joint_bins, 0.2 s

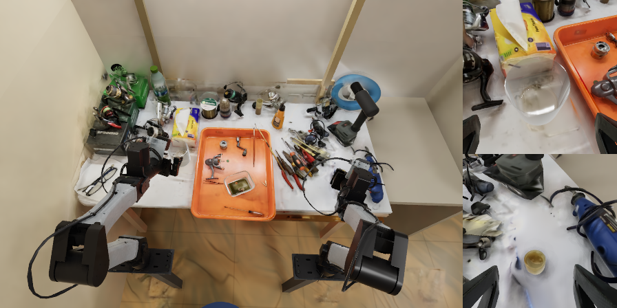R joints -18 71 18 21 2 2, 316 -421 85, 80 -31 -52, -36 -93 0, 64. L joints -5 68 32 1 11 7, 345 250 130, 78 -26 -57, -30 -95 2, 97. Camera -155 0 960, 53 2 -85, 3 -100 0

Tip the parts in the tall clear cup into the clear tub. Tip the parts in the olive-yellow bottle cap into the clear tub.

128 128 128 128 128 128 167 129 128 128 128 129 128 255
